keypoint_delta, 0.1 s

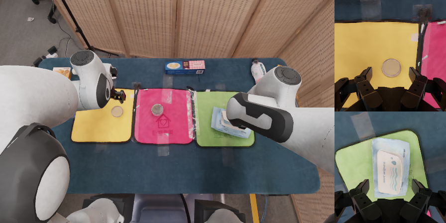R 319 732 260, 0 100 1, -29 1 -96, 85. L -253 764 344, -1 100 2, 100 1 -2, 74. Camera 853, 0 93 36, 100 0 0

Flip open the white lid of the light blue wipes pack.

R499499500499499500499499500 L502475486505500498496500495
